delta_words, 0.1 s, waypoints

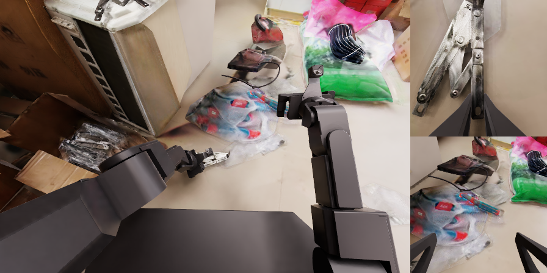R 293 420 384, 9 55 83, 99 -13 -2, 99. L 4 771 297, 49 85 19, 36 0 -93, 15. Base. Camera 798, 2 86 51, 100 -2 0

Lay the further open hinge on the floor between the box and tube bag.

R down 1 tipaway 0 L down 1 tipaway 0 close 15 B500500499
